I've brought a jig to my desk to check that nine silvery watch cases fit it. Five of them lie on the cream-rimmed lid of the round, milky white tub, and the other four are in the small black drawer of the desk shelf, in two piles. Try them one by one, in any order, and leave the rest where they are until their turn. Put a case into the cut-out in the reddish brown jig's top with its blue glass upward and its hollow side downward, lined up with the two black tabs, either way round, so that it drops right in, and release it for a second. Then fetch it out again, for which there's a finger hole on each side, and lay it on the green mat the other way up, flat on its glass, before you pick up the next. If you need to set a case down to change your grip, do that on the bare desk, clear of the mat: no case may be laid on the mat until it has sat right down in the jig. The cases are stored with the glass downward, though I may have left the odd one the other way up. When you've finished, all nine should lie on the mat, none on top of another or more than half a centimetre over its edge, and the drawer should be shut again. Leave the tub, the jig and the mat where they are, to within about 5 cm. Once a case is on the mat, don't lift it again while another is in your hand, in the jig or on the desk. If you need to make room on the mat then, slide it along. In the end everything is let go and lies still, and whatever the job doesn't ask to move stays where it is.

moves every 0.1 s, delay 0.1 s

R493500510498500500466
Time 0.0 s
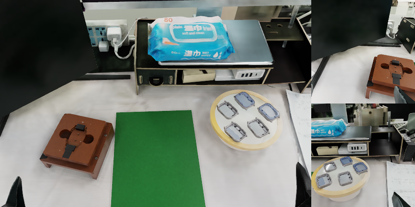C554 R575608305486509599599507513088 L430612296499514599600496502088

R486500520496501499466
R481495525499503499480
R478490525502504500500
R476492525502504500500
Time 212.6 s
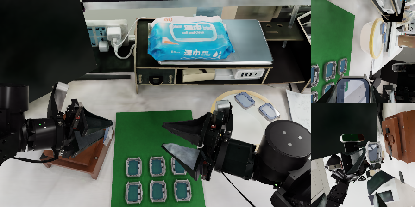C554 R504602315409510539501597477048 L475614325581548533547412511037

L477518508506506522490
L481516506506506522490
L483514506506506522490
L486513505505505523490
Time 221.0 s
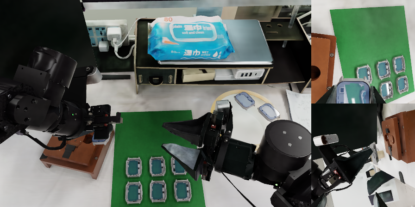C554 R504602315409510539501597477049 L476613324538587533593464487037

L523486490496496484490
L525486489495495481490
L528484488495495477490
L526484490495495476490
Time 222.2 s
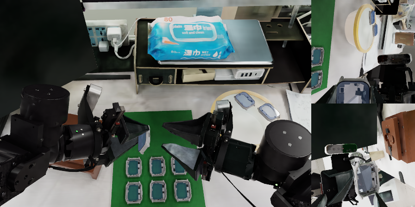C554 R504602315409510539501597477049 L495607317582544536542410515037

L510485498498498483490
L510487498499499485490
L510491498498498484490
L509492497497498485490
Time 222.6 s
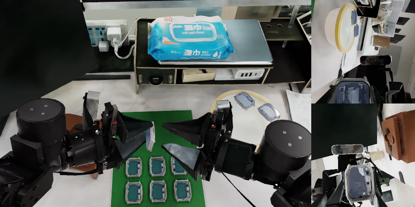C554 R504602315409510539501597477049 L498605317588527539521404519037

L509489498498498485490
L509489500498498485490
L507491501498498488490
L504492500500499493490
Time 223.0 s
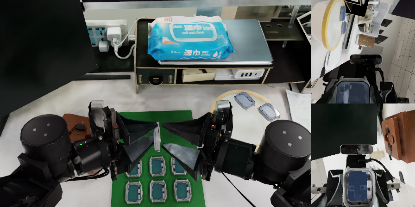C554 R504602315409510539501597477049 L501604317590514542504403524037

L502493500501500497490
L502495499
L501496499
L501496499
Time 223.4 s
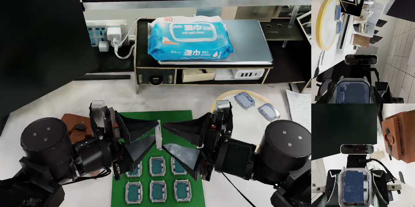C554 R504602315409510539501597477049 L501603317590511542500403524036

L501496499
L501497500
L501497500
L500498500
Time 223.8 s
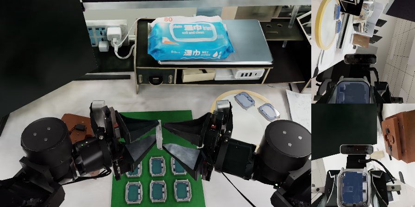C554 R504602315409510539501597477049 L501603317590510542500403524036

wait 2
L503499499
L506498499
L507498500
L503500501
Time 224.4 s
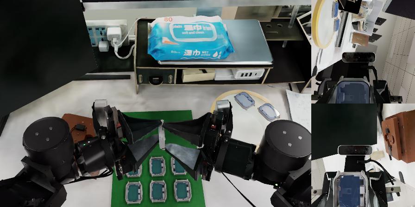C554 R504602315409510539501597477049 L503602316591509541500403523036

L501503501
R500500500500500500480 L500503502
R500500500500500500480 L500503501
R500501500499500500489 L500503501
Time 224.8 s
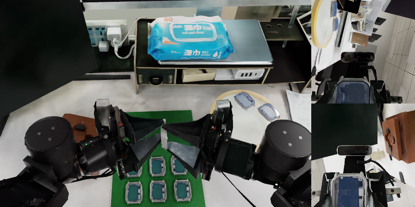C554 R504602315409510539500597478038 L504602316591509541500403523036

R500501499499500500492 L500502502
R500501499499500500492 L500501502
R500501500499500500493 L499501501
hold
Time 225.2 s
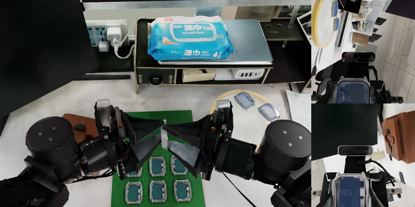C554 R504602315409510540500597477037 L504602316591510541500403524036

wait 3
L498500501500499500514
L497500502500499500513
R506501500501499497490 L493500501500500500509
R512499500502499495490 L491500498
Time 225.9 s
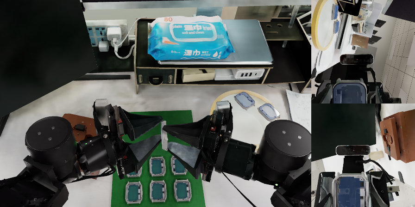C554 R504603315409511539501597475037 L503602317590510543499403523048

R514505505503499488490 L491500497
R513510509504498482490 L493500496
R511516511504497479490 L494501496
R510519511504496478490 L495501496
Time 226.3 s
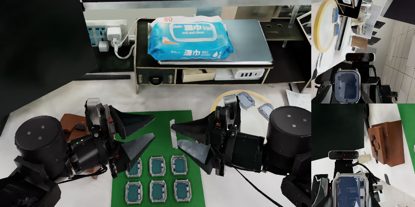C554 R509606317411525538517596477037 L499602318589509544499403523048

R507521512504496478490 L495501496
R507522513504497478490 L495501496
R506522512504497478490 L495501496
R505521512504497478490 L495502495
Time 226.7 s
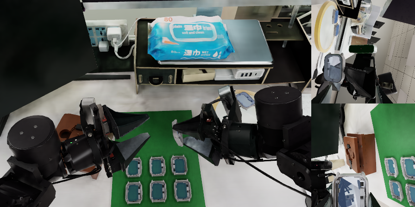C554 R511613322419546535543589482037 L497602318589509544499403523048

R504521512504497478490 L495502495
R504521512504497478490 L495502496
R504522512504497477490 L495501496
R505522512504497477490 L495502495
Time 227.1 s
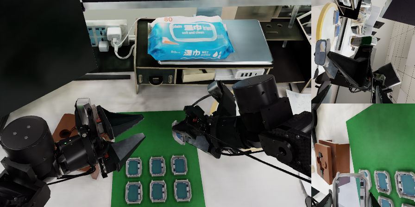C554 R512622326433565535566574488037 L494602318589509544499403523048

R505521511504497478490 L495502495
R505521511503497478490 L495502496
R504521511503497478490 L495502496
R504521510504497478490 L495502495
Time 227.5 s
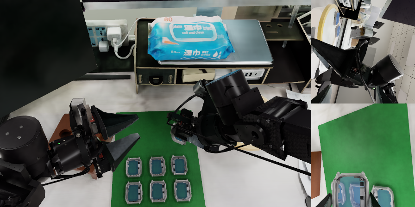C554 R513630330452580535584554493037 L492602318589509544499403522048

R505520509504497478490 L495502495
R505519508504497478490 L495502496
R505517507503497478490 L495502496
R505515505503497477490 L495502495
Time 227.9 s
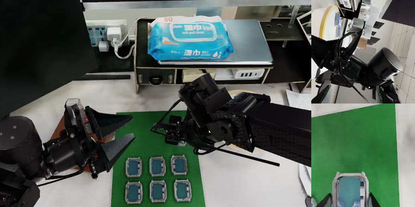C554 R514639333473589537595530499037 L490602318589509544499403522048

R505513504503498479490 L495502495
R505511503503498482490 L496502495
R505508503503499485490 L497502496
R504503503502499490490 L499502496
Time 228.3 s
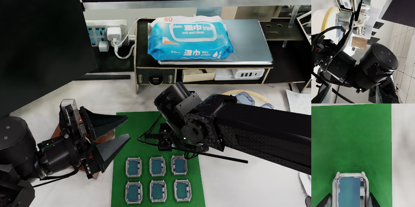C554 R515644334493592539600507503037 L487602317589509544499403522048

R503503502502500495490 L500502496
R502504502 L501502495
R502506502 L501502495
R502507502 L501501497
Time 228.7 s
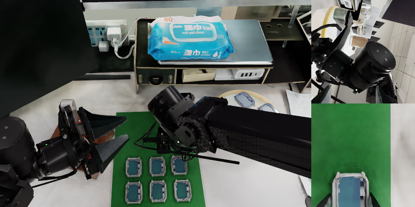C554 R515646334497592540600501504037 L487602317590509543499403523048

R502504503
R502501503
R502499503
R502499502
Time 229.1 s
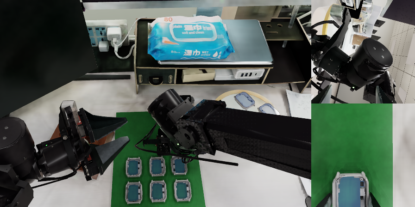C554 R515648334497592540600501504037 L487603316590509542499403524048

R502499502
R502499502
R502499502
hold
hold
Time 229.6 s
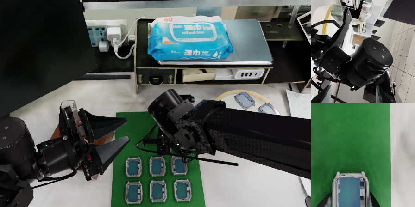C554 R516647334498591541600500504037 L487603316590509542499403524048

R500500500500499500514
R500500500500500500510
R499500500500500500505
hold
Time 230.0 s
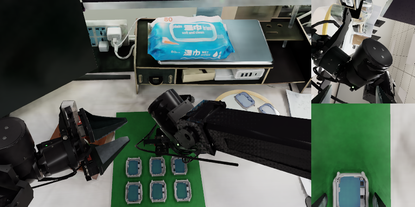C554 R516648334498591541600500504046 L487603316590509542499403524048

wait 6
R502487500500498500500
R503474501500496500500
R513459502500492500500
R524451504500489501500
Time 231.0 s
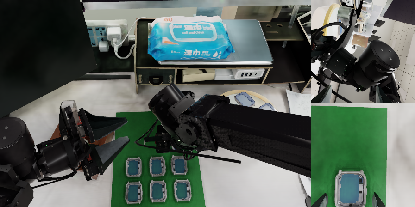C554 R517642334498591541600499507046 L487603316590509542499403524048

R533462504499489500500
R533475504499490500500
R531484503498490500500
R520490500499492501500
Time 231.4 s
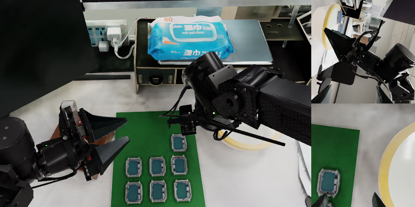C554 R528628338493591541598500518046 L487603316590509542499403524048

R521491501499492501500
R526492503499491501500
R534490505500491501500
R523493503500493501500
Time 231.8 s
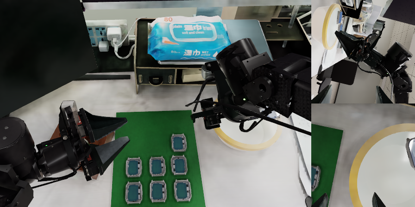C554 R539625340489591539597500525046 L487603316590509542499403524048

R521496502500492501500
R526497503500491501500
R535496506500491501500
R523496504500493501500
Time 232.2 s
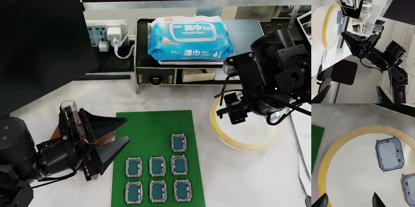C554 R551624343487592538595500533046 L487603316590509542499403524048

R520499503500492502500
R521500504500491502500
R525502506501492502500
R519502505500493502500
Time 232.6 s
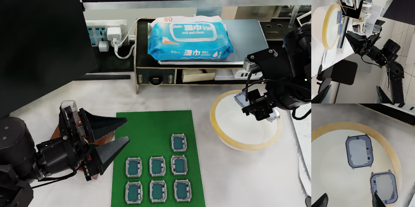C554 R561624345484592537592501539046 L487603316590509542499403524048

R510501503500494502500
R506503503500494502500
R504506502500494502500
R504507502500495502500
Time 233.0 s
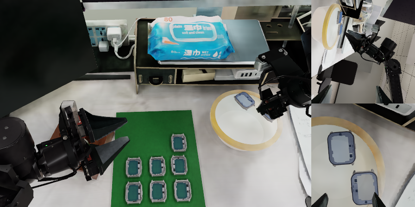C554 R567625346481592535590501544046 L487603316590509542499403524048

R503505503501495502500
R502505502501496502500
R501505502501496502500
R501505502500496502500
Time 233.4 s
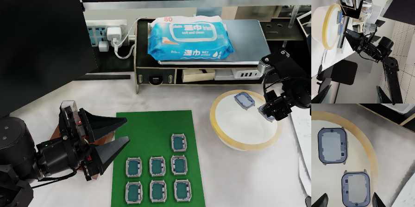C554 R569627347480592535588501548046 L487603316590509542499403524048

R501505502500496502500
R499502501501497502500
R497499501501498502500
R496499501501499503500
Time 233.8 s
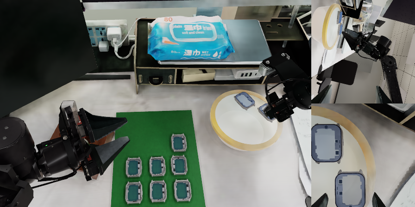C554 R571629348479592534587501550046 L487603316590509542499403524048

R496499500501499503500
R496499501
R497499500
R498498500
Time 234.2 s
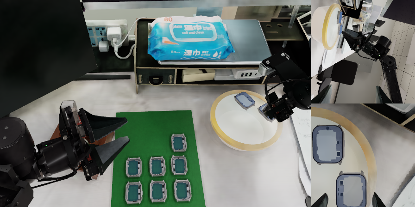C554 R570629348478591534586502551046 L487603316590509542499403524048

hold
hold
hold
hold
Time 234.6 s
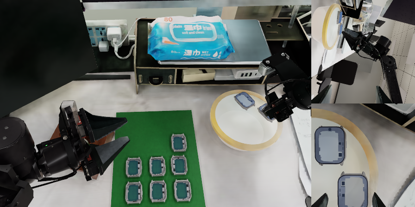C554 R570629348477591534586503551046 L487603316590509542499403524048

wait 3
R501503500
R502506499
R501505500
R500505500
R500506501
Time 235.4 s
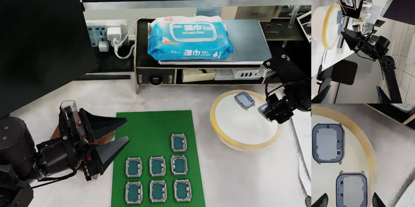C554 R570630348477591534586503551046 L487603316590509542499403524048

R500507500
R500507501
R500508500
R500507500
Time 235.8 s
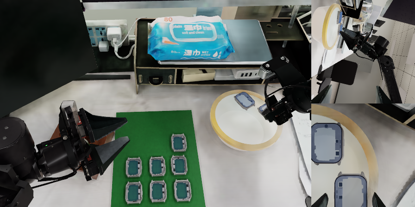C554 R570632348477591535586502551046 L487603316590509542499403524048

R500505500
R500504500
R500504500
R500503500
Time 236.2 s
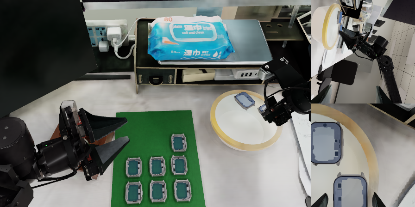C554 R570632348477591535586502551046 L487603316590509542499403524048

R500502500
hold
hold
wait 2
R500500500500500500483
